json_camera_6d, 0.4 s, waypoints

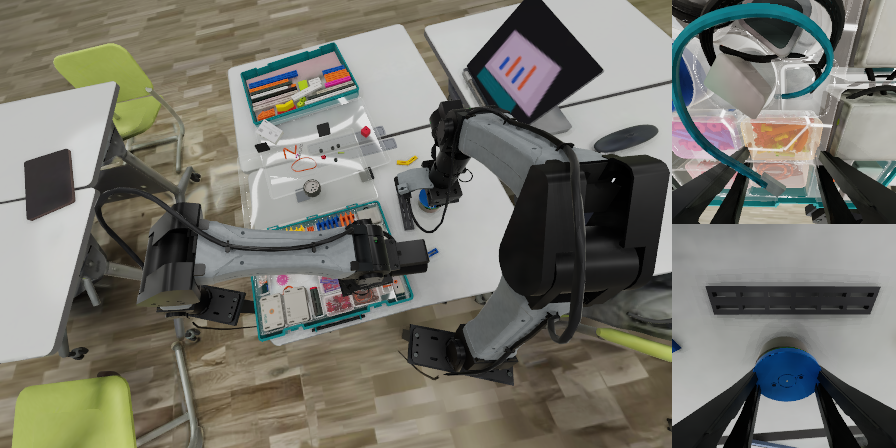R 245 -70 623, 10 37 92, -10 -92 38, 55. L 64 130 579, 8 37 93, 96 -27 2, 64. Camera 618, -10 -36 -93
{"right": {"position": [0.245, -0.070, 0.623], "rotation": [-0.989, 0.135, 0.054, -0.105, -0.920, 0.378], "gripper": 0.055}, "left": {"position": [0.064, 0.130, 0.579], "rotation": [-0.258, -0.890, 0.375, 0.963, -0.269, 0.025], "gripper": 0.064}}

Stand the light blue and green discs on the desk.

{"right": {"position": [0.245, -0.066, 0.629], "rotation": [-0.989, 0.135, 0.054, -0.104, -0.913, 0.395], "gripper": 0.014}, "left": {"position": [0.064, 0.130, 0.579], "rotation": [-0.256, -0.891, 0.375, 0.963, -0.267, 0.024], "gripper": 0.023}}
